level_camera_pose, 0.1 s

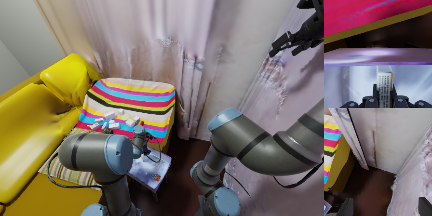R 457 247 524, -4 87 48, 100 0 8, 88. L -171 1008 504, 0 100 0, 88 0 -48, 16. Camera 977, -2 71 71, 100 3 0
R614562381496587548600500508088 L457752376500600500588500452016

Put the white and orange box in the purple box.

L457757376500600500588500452016
